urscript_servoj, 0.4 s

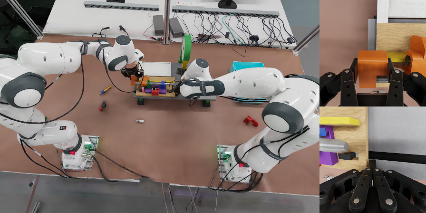R joints 52 7 -6 -135 23 152 26, 368 -112 145, -1 26 -97, 4 -97 -26, 1. L joints 11 7 -50 -126 8 133 -46, 436 183 203, 5 -1 -100, 4 -100 2, 45. Camera -163 -22 1113, 41 2 -91, 7 -100 1
servoj([0.9116, 0.1243, -0.1039, -2.3641, 0.3986, 2.6454, 0.4515]) # right
rq_move(253) # right
servoj([0.1995, 0.1155, -0.8704, -2.2017, 0.1392, 2.3189, -0.8065]) # left
rq_move(123) # left

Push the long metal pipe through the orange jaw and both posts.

rq_move(254) # right
servoj([0.2088, 0.1449, -0.8719, -2.1702, 0.1222, 2.2765, -0.7782]) # left
rq_move(79) # left
